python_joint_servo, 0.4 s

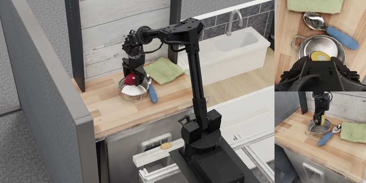R joints 9 17 18 0 54 79, 325 45 56, 2 0 -100, -95 -31 -2, 43. Camera -697 520 1002, 68 -32 -66, -43 -90 0
arm.servo_j([0.150, 0.294, 0.307, -0.005, 0.943, 1.382])
arm.gripper.move(0.043)

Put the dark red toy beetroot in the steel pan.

arm.servo_j([0.152, 0.342, 0.331, 0.001, 0.877, 1.384])
arm.gripper.move(0.000)
